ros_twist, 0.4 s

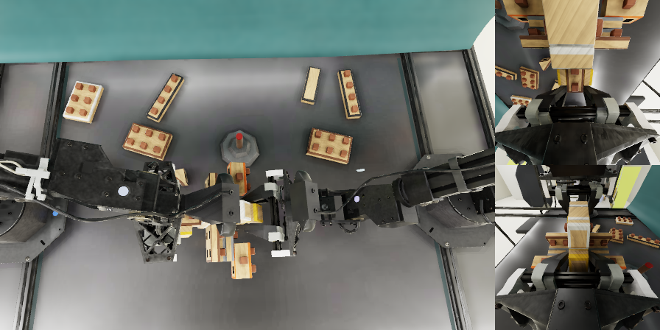R -34 0 107, -2 97 -24, 100 2 1, 30. L -38 130 133, 2 12 -99, -100 -4 -3, 31. Camera -120 -7 704, 29 -2 -96, -3 -100 1

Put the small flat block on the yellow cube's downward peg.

right_twist: {linear: {x: -0.014, y: -0.014, z: -0.029}, angular: {x: -0.09, y: -0.02, z: 0.04}}
right_gripper: {position: 0.000}
left_twist: {linear: {x: -0.006, y: 0.013, z: 0.000}, angular: {x: 0.04, y: 0.01, z: -0.04}}
left_gripper: {position: 0.000}
